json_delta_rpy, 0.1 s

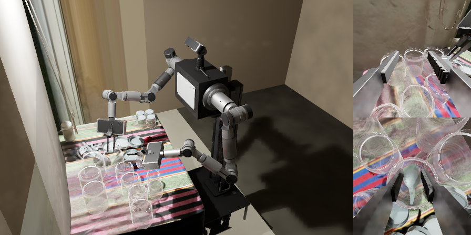R 638 -22 179, 24 35 -91, 82 -57 0, 27. L 598 192 274, 83 -52 -21, -53 -85 1, 45. Base. Head 0 52. Camera 901 1368 1335, -36 -74 -56, -90 44 0

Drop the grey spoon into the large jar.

{"right": {"position": {"x": -3.0, "y": -0.5, "z": -21.4}, "rotation": {"roll": -0.2, "pitch": 0.5, "yaw": 0.1}, "grip": 0.17}, "left": {"grip": 0.47}}
